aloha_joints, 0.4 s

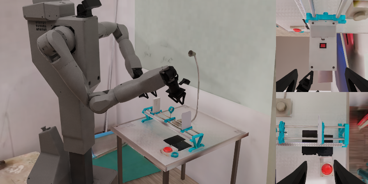R joints -30 8 14 84 80 -54 98, 676 26 288, 25 36 -90, 82 -57 0, 40. L joints 29 86 -77 -121 -117 8 8, 428 281 201, 69 -51 -51, 59 81 -1, 72. Camera 994 -1602 950, -31 89 -34, 94 33 0
[0.507, 1.508, -1.350, -2.109, -2.049, 0.141, 0.135, 0.80, -0.527, 0.135, 0.236, 1.469, 1.397, -0.948, 1.705, 0.44]

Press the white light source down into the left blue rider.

[0.514, 1.449, -1.347, -2.068, -2.073, 0.128, 0.154, 0.81, -0.521, 0.136, 0.234, 1.474, 1.395, -0.948, 1.698, 0.45]
